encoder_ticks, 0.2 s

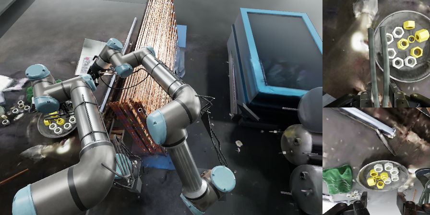R joints 131 -48 54 -107 -47 -70, 409 519 243, -33 61 -72, -89 -45 4, 54. L joints 123 -106 115 -100 -86 93, 230 577 219, -3 5 -100, 86 50 0, 32. Camera -164 45 1037, 51 4 -86, 11 -99 2
3534,1505,2657,829,1512,1248,54,3448,847,3360,915,1066,3104,32

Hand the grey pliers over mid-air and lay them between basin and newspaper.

3534,1505,2657,829,1512,1248,55,3348,950,3252,931,1116,3004,0
